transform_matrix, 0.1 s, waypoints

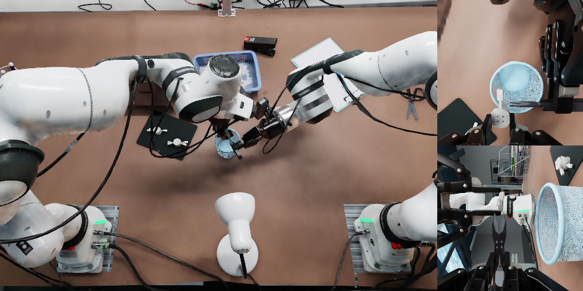R 247 -15 155, -49 87 0, 0 0 -100, 17. L 300 46 167, -4 6 -100, -87 -50 1, 27. Camera -46 29 1028, 32 2 -95, -1 -100 -2
right matrix: 0.871 0.003 -0.491 0.247 0.491 0.002 0.871 -0.015 0.004 -1.000 0.000 0.155; gripper: 0.017
left matrix: 0.497 -0.867 -0.041 0.300 -0.865 -0.499 0.062 0.046 -0.074 0.005 -0.997 0.167; gripper: 0.027

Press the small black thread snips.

right matrix: 0.872 -0.001 -0.490 0.247 0.490 -0.003 0.872 -0.015 -0.003 -1.000 -0.002 0.155
left matrix: 0.494 -0.869 -0.043 0.299 -0.866 -0.496 0.068 0.046 -0.080 0.004 -0.997 0.167; gripper: 0.000
